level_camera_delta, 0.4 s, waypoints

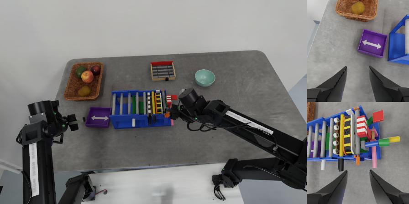R 85 674 396, -40 79 46, 90 42 5, 37. L -355 640 338, -12 81 57, 97 -2 24, 35. Camera 865, -1 82 57, 100 1 0

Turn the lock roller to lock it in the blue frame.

R486524512500500500495 L500501500500500500499
